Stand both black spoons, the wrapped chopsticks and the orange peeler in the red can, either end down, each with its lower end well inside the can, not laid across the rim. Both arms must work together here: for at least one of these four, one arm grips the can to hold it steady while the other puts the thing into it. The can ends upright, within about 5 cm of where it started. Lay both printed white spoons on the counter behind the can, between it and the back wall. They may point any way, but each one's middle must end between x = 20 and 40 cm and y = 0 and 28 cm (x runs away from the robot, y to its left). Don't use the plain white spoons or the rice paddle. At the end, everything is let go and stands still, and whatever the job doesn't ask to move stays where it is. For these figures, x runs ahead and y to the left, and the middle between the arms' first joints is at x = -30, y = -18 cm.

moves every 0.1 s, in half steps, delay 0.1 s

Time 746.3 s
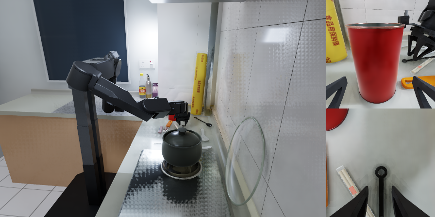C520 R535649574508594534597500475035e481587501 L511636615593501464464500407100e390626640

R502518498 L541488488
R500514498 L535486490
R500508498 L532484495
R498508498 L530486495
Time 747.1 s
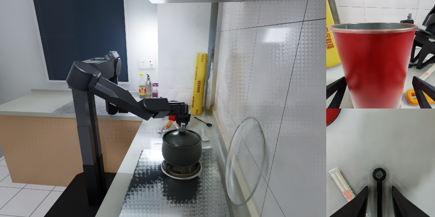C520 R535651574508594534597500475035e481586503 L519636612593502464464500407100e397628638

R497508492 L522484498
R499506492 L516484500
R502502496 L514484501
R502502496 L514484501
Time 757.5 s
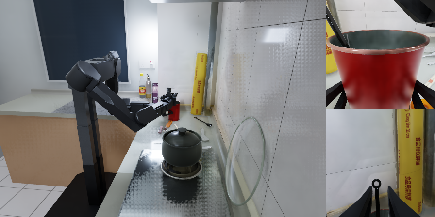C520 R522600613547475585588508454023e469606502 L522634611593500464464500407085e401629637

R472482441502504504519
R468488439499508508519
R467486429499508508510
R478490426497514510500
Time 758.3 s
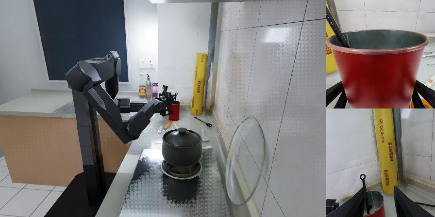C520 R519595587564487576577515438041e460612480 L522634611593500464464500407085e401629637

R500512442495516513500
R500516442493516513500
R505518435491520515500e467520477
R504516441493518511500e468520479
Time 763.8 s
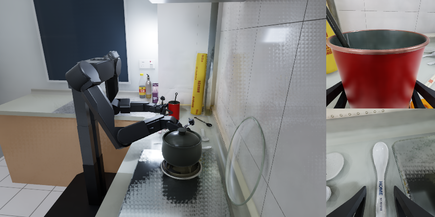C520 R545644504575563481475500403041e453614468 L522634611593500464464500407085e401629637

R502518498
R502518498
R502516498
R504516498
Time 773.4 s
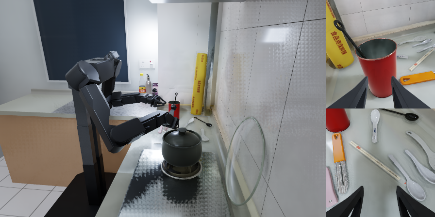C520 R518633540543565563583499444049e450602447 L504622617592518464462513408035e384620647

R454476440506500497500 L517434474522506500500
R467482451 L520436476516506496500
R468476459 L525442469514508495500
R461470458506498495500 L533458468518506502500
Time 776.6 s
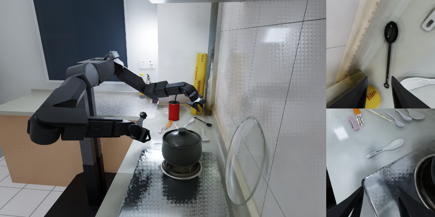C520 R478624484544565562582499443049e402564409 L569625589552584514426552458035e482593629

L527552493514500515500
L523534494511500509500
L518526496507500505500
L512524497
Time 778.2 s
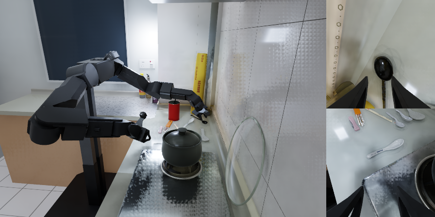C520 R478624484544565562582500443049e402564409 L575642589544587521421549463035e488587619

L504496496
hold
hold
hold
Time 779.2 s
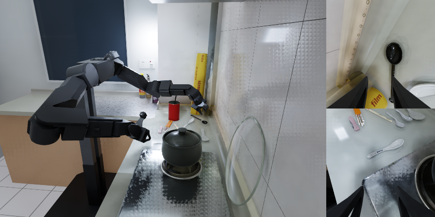C520 R478624484544565562582500443049e402564409 L573632594547586522422551464035e486587625

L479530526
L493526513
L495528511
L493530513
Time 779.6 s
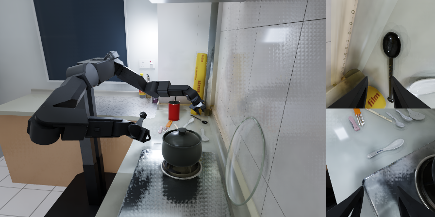C520 R478624484544565562582500443049e402564409 L572634597547586520422551465035e483589629

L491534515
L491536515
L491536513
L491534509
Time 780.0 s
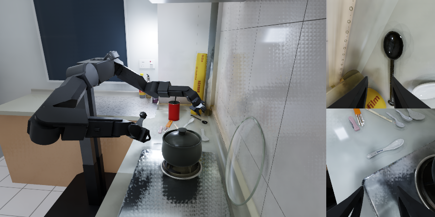C520 R478624484544565562582500443049e402564409 L572637599548586520422552464035e484589629

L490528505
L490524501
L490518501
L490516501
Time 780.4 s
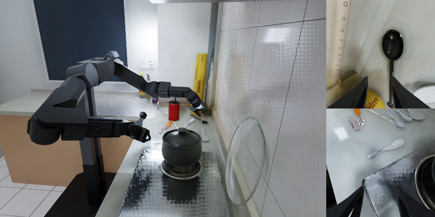C520 R478624484544565562582500443049e402564409 L573639600547586521422551464035e484589629

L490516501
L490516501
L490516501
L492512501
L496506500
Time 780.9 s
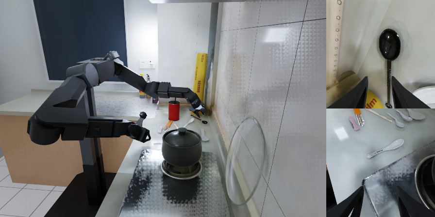C520 R478624484544565562582500443049e402564409 L572641600546586521422551464035e483590629

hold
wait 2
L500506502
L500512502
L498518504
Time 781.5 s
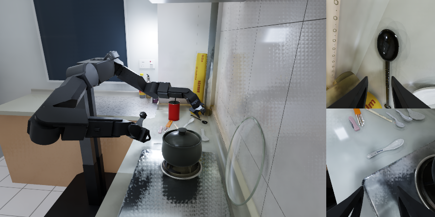C520 R478624484544565562582500443049e402564409 L572641599547586520422551464035e483590629

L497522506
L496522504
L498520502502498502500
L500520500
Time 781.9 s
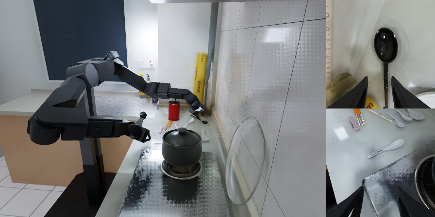C520 R478624484544565562582500443049e402564409 L572644600546586521422551464035e483591629

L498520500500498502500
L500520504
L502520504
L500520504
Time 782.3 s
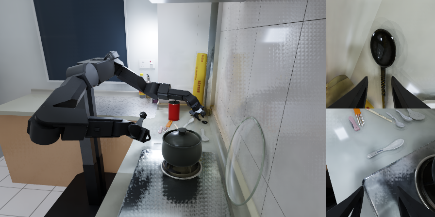C520 R478624484544565562582500443049e402564409 L572647600546586521422551463035e483591628

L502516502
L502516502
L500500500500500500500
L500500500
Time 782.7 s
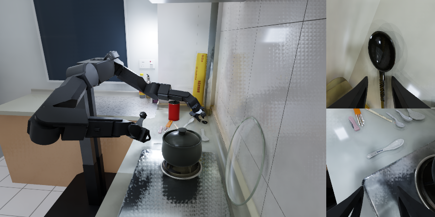C520 R478624484544565562582500443049e402564409 L573649600547586520422551463035e483591627

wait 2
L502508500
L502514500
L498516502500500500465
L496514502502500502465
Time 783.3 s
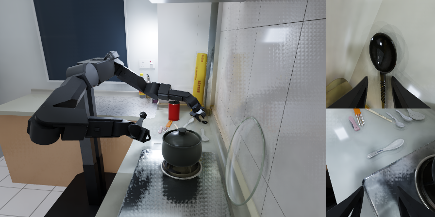C520 R478624484544565562582500443049e402564409 L573649600548586520423551463028e484591627

L496508504502500502481
L498506502500500502495
L498504502500500502495
L498504502500500502495
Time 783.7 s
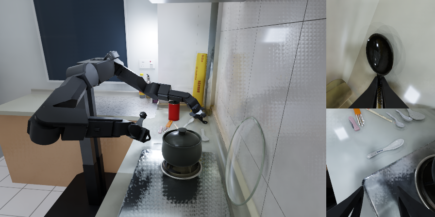C520 R478624484544565562582500443049e402564409 L573650600548586520423551463006e483591627

L496464500
L492424499
L495386494486498485495
L500360500473494473495
L487370509469492471495
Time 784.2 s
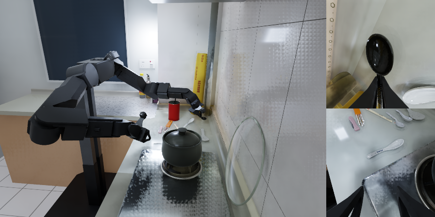C520 R478624484544565562582500443049e402564409 L570638598546587517423549460006e481592630

L479386508467492471495
L470392503465494469495
L467390509467494469495
L461388512469492471495
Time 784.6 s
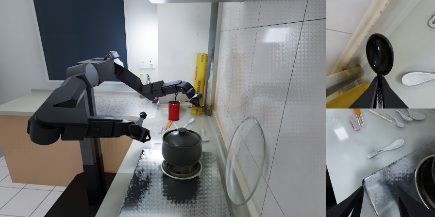C520 R478624484544565562582500443049e402564409 L565620598559581500434548443006e473598639

L459388512469492471495
L455392511467492469495
L449398517469490471495
L444402518469492471495
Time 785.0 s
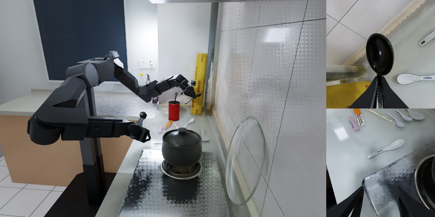C520 R478624484544565562582500443049e402564409 L557602599571569486445542427006e464604644

L442402518469492471495e449518529
L436410523469492471495e445520530
L432418525471492471495
L428432523469490475495
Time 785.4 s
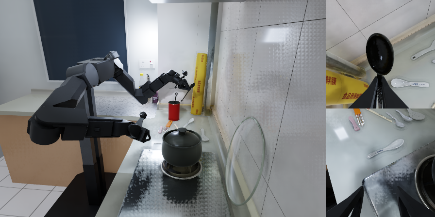C520 R478624484544565562582500443049e402564409 L547588601582553477456530415006e454609647

L428438521471492477495
L447452511480496480495
L443464514480494480495
L434470519472492481495e429534495
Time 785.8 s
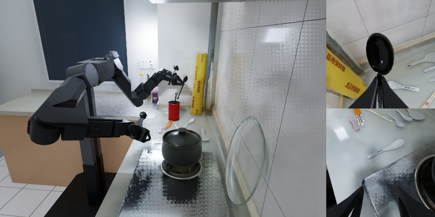C520 R478624484544565562582500443049e402564409 L537581606589538474465519408006e443615647

L441480516480494486495e440524500
L447492513486496485495
L446496518480494482495
L451534517485494491495
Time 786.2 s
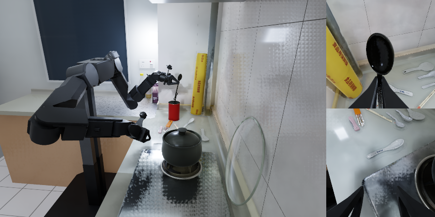C520 R478624484544565562582500443049e402564409 L527580610593526473470508405006e431621646

L470552505496498496495
L482554502
L487562507
L489564511
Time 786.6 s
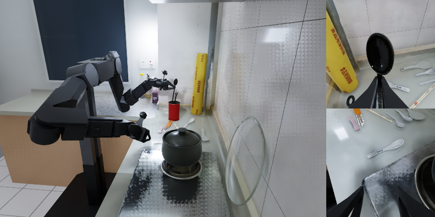C520 R478624484544565562582500443049e402564409 L522590610594521472471505405006e416625643

L491562511
L493552511
L493550511
L493540511
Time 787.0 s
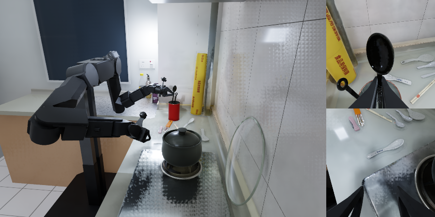C520 R478624484544565562582500443049e402564409 L520602611594521472471505404006e408627642

L495522509
L497516506
L497512506
L495516507
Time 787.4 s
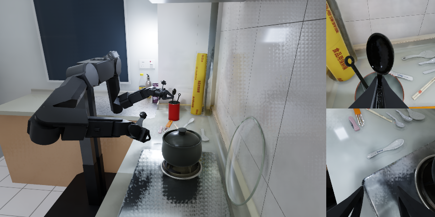C520 R478624484544565562582500443049e402564409 L520608611594521473471504404006e404627641

L495518507
L496514504
L496512504
L496512504
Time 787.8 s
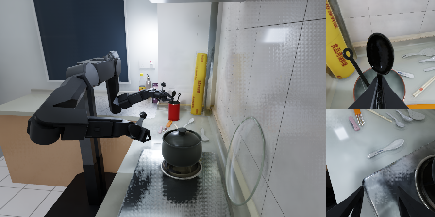C520 R478624484544565562582500443049e402564409 L519611612594522473471504404006e403627641

L498508504
L498502504
L498496504
L498496502
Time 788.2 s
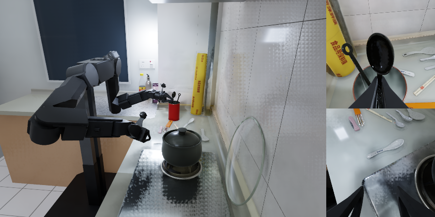C520 R478624484544565562582500443049e402564409 L519613612594522473472504404006e402627640

L498496502
L498496502
L498496502
L498496500
L498496500
L500496500
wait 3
L500498502500500500518
L500498502500500500518
L500498502500500500514
hold
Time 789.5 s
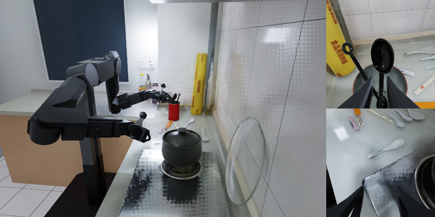C520 R478624484544565562582500443049e402564409 L519613612594522473472504404022e402627640

hold
hold
hold
L469476509
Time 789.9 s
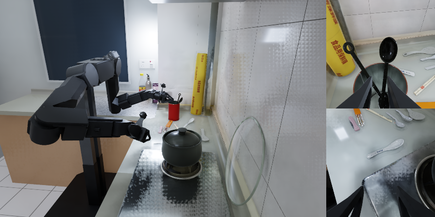C520 R478624484544565562582500443049e402564409 L519613612594522473472504404023e400627641

L438454518
L421440514510510501527
L426438506518518502527
L457450494526522503514
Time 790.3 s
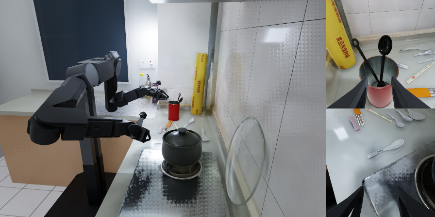C520 R478624484544565562582500443049e402564409 L508608615592527470468504405042e393623645

L478472478529526507500
L493486471527530509500
L498492464527532511500
L510492465527530509500
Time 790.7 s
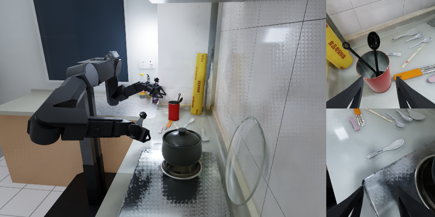C520 R478624484544565562582500443049e402564409 L502605612583541461452517414049e395614658

L515496466527530507500
L515504466525530509500
L519514472526528513500
L522516476527526511500
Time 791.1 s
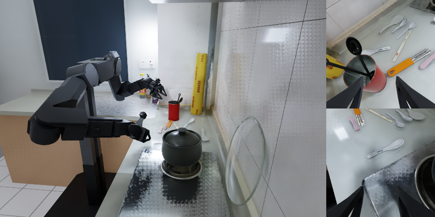C520 R478624484544565562582500443049e402564409 L502606605569555453433527431049e408606667

L522516476525526511500
L517520474526526513500
L522520480527526511500
L520520480526526513500
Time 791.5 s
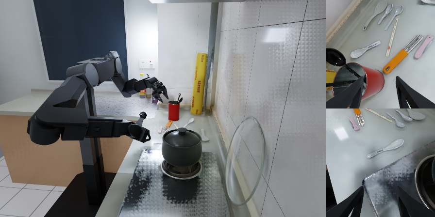C520 R478624484544565562582500443049e402564409 L504610598554569453418531452049e423600670

L520522482527524513500
L520522482527526511500
L518524480526526513500
L518526482526524513500
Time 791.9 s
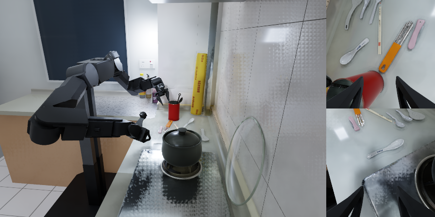C520 R478624484544565562582500443049e402564409 L506616594538583459408530476049e438595669

L518526476523526512500e579456488
L515528472522526514500e581450486
L514528484527526513500
L517530490529522513500
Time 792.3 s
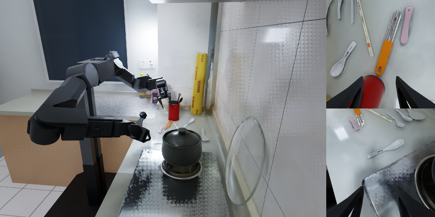C520 R478624484544565562582500443049e402564409 L507621590522592469403523500049e453588666

L514534476526524515500e577464462
L513536473526524513500e578456460
L517536486529522513500
L514544484527518513500
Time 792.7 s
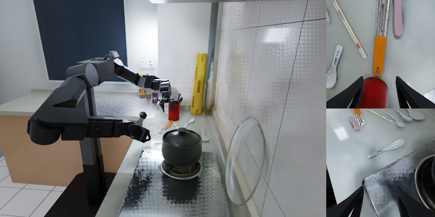C520 R478624484544565562582500443049e402564409 L508629587509599485403512520049e466582659

L512548485526514513500e561474449
L509534491519510510500e549462465
L517522504512502501500
L512522501
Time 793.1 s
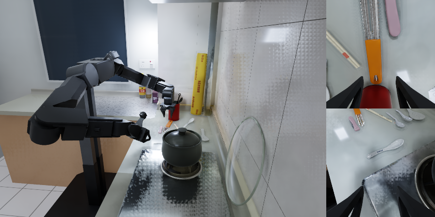C520 R478624484544565562582500443049e402564409 L508637585500600500405500531049e476579651

L506524501e514482495
L500526500e516474494
L505516512506502499500
L517504508
